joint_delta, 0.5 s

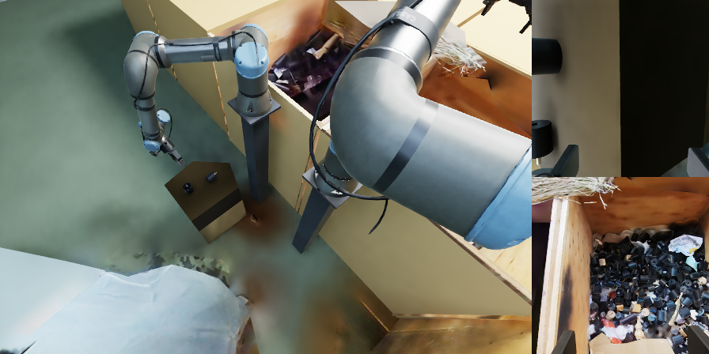R joints -73 -54 -111 -78 84 16, 374 -285 1351, 49 2 -87, 0 -100 -2, 88. L joints 51 -184 -72 -55 118 -58, -339 511 447, 13 -73 -67, -8 67 -74, 88. Camera -449 -400 1674, 31 38 -87, 78 -63 0

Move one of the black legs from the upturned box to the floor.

R508498501500501498500 L506482511505508486500
